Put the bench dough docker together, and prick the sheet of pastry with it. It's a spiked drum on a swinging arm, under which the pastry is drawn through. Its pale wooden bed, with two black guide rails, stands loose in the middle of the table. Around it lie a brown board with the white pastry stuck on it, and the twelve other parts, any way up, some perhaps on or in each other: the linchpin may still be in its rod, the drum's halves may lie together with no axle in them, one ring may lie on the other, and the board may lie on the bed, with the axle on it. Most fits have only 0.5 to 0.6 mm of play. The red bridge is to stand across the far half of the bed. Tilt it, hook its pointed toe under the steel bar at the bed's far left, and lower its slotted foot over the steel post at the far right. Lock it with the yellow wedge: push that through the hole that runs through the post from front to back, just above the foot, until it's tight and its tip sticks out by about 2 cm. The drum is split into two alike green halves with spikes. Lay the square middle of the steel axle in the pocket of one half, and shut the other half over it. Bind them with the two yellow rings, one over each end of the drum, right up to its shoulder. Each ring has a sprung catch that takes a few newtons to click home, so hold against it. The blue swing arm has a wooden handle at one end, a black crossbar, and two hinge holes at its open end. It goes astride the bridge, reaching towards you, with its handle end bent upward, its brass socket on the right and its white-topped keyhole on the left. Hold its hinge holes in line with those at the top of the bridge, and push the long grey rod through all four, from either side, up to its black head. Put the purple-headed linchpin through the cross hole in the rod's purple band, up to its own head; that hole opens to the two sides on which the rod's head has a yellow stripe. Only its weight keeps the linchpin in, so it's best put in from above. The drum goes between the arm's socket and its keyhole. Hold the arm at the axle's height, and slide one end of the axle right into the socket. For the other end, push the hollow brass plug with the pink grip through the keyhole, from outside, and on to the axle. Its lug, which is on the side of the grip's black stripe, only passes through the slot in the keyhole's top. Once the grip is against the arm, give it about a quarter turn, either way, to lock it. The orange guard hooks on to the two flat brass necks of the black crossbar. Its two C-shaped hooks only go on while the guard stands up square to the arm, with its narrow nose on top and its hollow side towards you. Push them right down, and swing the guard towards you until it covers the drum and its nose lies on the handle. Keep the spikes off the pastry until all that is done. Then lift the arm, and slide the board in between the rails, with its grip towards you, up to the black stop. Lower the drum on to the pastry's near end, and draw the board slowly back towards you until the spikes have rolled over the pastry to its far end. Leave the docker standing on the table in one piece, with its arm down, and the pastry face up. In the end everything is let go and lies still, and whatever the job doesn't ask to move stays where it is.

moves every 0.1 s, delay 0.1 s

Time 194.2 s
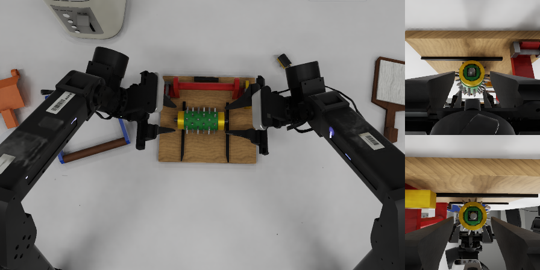C576 R518675305414552499499496400053 L485674303569572497503501600053

R517468502497502498481 L485489502512501503500
R508478500498501498489 L491496502510501503500
R509490504495505495500 L491498506513500504500
R512494510492509491500 L491499507518499506500
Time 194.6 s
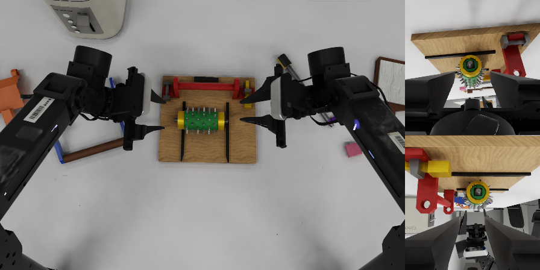C576 R524665307416554501496495400035 L480670303568573504505490599053

R516498516491512488500 L490496510522498507500
R519506517490514487500 L490494511523498506500
R522512517489516487500 L490492511523498506500
R522510518489516487500 L489491511523498506500
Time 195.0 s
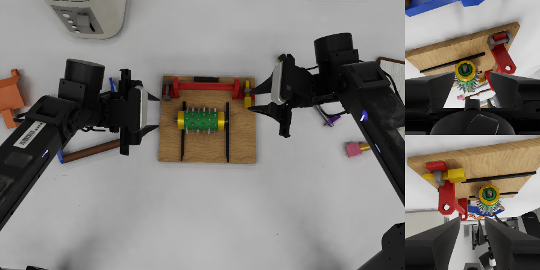C576 R530664313425566507481489402035 L477670304563574523505466594053

R523508518490517487500 L489488510524497506500
R524508516491517487500 L488487509524496506500
R525508515491517488500 L488484508524495505500
R526507514492518488500 L487483508523495505500
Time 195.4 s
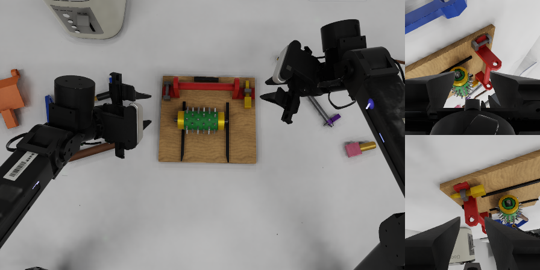C576 R538666320439578513460484410035 L473667306557568545506442581053

R527506513492518488500 L486481507523494505500
R528504513493518488500 L486480505523493504500
R529504512494519489500 L486478503523493504500
R529503511494519489500 L485477502523493503500
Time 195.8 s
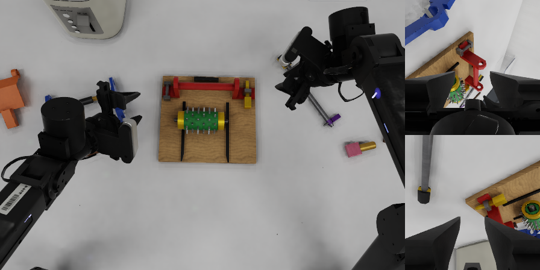C576 R548667325456588518439486422035 L468663306551557565505423563053

R529502511495519489500 L487480502519493502500
R529502509495519489500 L490483502514494502500
R519502505497513493500 L494488502508496501500
R514510504498509495500 L496492503505497500500
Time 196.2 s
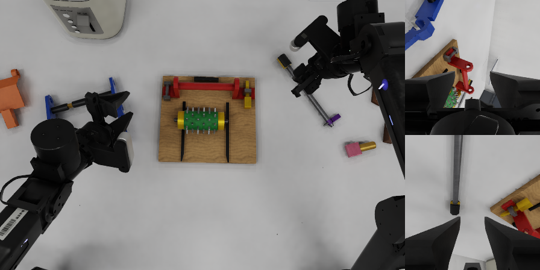C576 R559666329473594522422492438035 L465658306545544577505412548053

R512515504498508496500 L497495502503498500500
R511516505499507496500 L497496502
R509514505499506497500 L498496502
R506508505500504498500 L498496502
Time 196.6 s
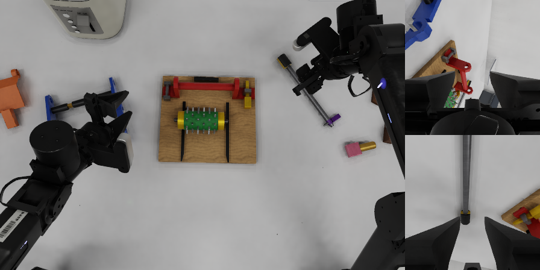C576 R563670329480596522417495445035 L464658306545543578505411546053

R504509503500503499500 L498496502
R503510502 L499498501
R503510502500503500500
R503509503
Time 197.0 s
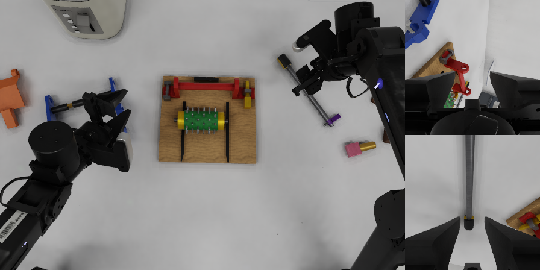C576 R564673329482596521415496447035 L464657307544542580504411545053

R502509503
R502508503500502499500
R502505502
R501504502
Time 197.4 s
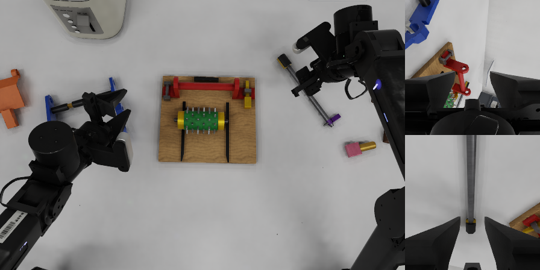C576 R565675330483596522415496448035 L464657307544542580504411545053

R501503502
R501503502
R501503502
R500502501
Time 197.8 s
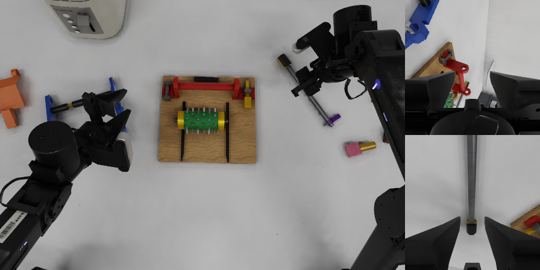C576 R565675330483596522414497448035 L464657307544542580504411545053

hold
hold
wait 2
R499507502
R498513504
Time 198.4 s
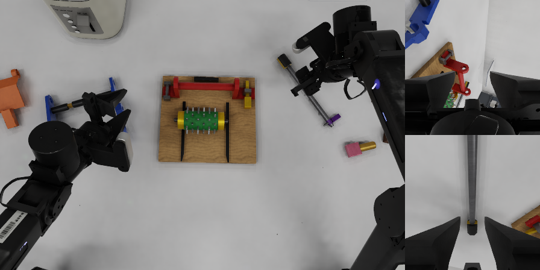C576 R565676330483596522414497449035 L464657307544542580504411545053

R498516504
R498514504
R498511504
R498509504
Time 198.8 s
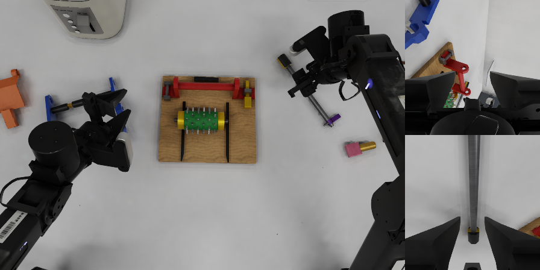C576 R565682331483596522414496449035 L464657307544542580504411545053

R498507503
R497507502
R498507502
R498508502
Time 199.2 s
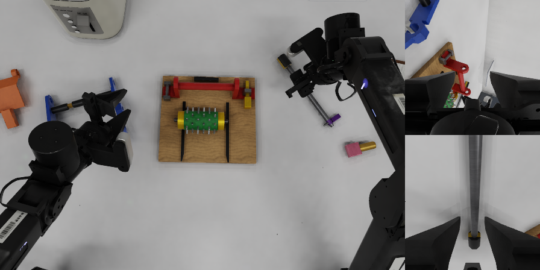C576 R564685332483596522414497450035 L464657307544542580504411545053

R498506502
R498503501
hold
hold
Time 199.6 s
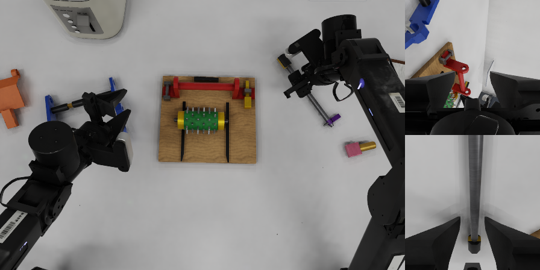C576 R564687333483596522414497449035 L464657307544542580504411545053

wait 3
R500500500500500500466
R500500500500500500466
R500500500500500500481
R500500500500500500489
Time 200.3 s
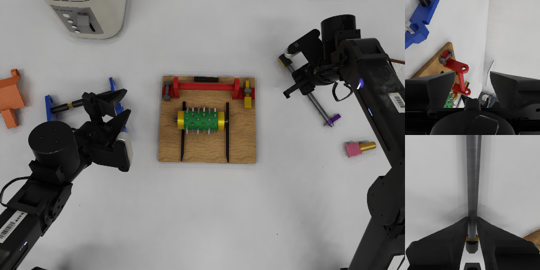C576 R564687333483596522414497449012 L464657307544542580504411545053

R500500500500500500489
R500500500500500500489
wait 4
R500495500 L508500500502502500480
R500490500 L516501500504504501480
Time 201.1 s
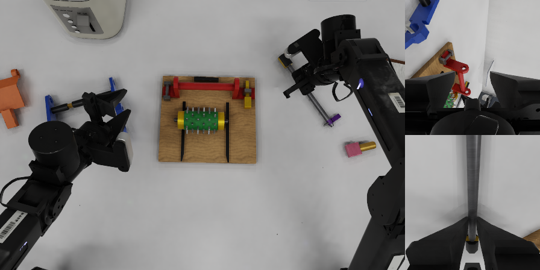C576 R564687333483596522414497449012 L464657307544541580504410544049

R499482500 L527501498507507501489
R499476499 L534500497510509502500
R499478498 L531499497510509501500
R492476494 L530498495511508501500
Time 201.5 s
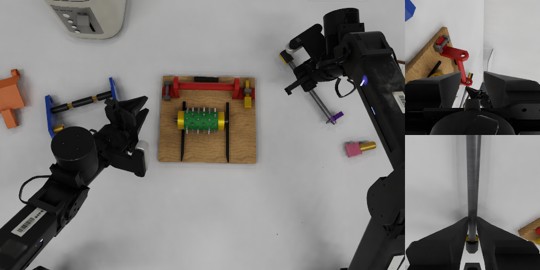C576 R563681333483596522414497449012 L475658305552536578509407536034

R485473491501500500490 L532497492512508501500
R481472490 L533497490511509501500
R479472488503500499490 L530497488511508500500
R478473485503501499490 L530497486511508499500
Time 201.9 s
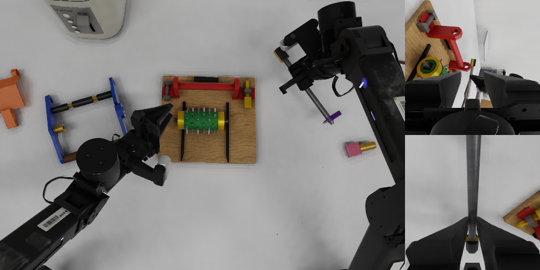C576 R557673330483596522414497449012 L487658301561526575513404523034

R475473483 L531497484511508499500
R485482489 L519496490508505499500
R487482487502501500490 L518497488508505499500
R483477484503501500490 L522498482509506499500
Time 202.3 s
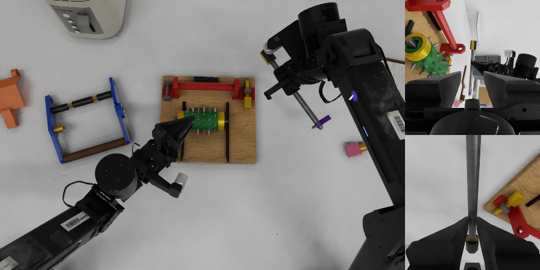C576 R549666325484596524415499448012 L497658296568517571513401511034

R479472481504500500490 L528498476510508498500
R484481486 L517496486508505498500
R488483485 L515495484508504498500
R486480481502502499490 L518496478509506498500
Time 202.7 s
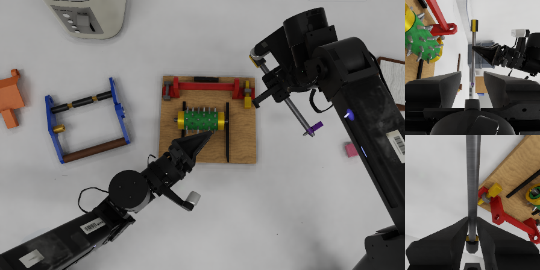C576 R541658320483595527415500447012 L506657289574508566511401500034

R481473477504501500490 L523497471510508497500
R486480484503500501490 L514497483507504498500
R491483484502501501490 L511495489506503498500
R489481479502502500490 L513496490505502498500
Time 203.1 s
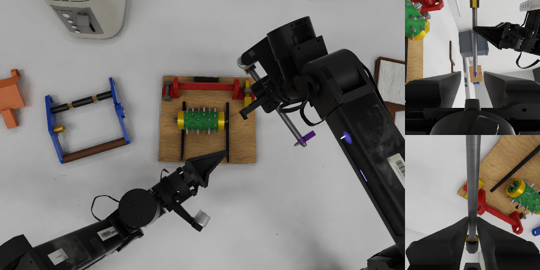C576 R535652313483594530415502447012 L513657280580500560507401490034

R484474474504501501490 L517497487505504498500
R489482482503500501490 L511498492504502499500
R493487484502501501490 L512498504
R492489482502502501490 L516498510
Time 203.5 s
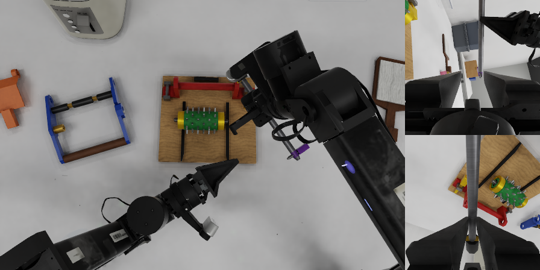C576 R529645305482593532415502447012 L519655276583494556504401485034

R491487482503501501490 L515501510
R494497493503501501490 L510504507
R498506502 L506504506
R498508506 L505504505
